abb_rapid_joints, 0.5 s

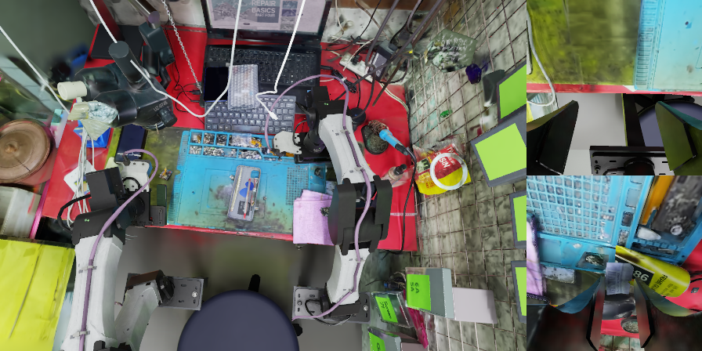R joints 10 125 103 -70 -6 -89, 407 -172 43, -6 10 -99, 98 17 -4, 32. L joints 17 60 42 -48 7 15, 202 280 83, 42 1 -91, 1 -100 0, 86. Camera 79 -26 885, 29 1 -96, 7 -100 1
T_ROB_R: MoveAbsJ [10.3,124.8,102.6,-69.9,-6.3,-89.4], vmax, fine, tool0;
T_ROB_R: g_MoveTo 31.7;
T_ROB_L: MoveAbsJ [17.3,60.1,41.7,-47.7,6.9,15.2], vmax, fine, tool0;
T_ROB_L: g_MoveTo 86.3;

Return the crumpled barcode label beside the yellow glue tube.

T_ROB_R: MoveAbsJ [10.4,124.5,102.7,-70.2,-6.3,-89.7], vmax, fine, tool0;
T_ROB_R: g_MoveTo 39.2;
T_ROB_L: g_MoveTo 86.7;
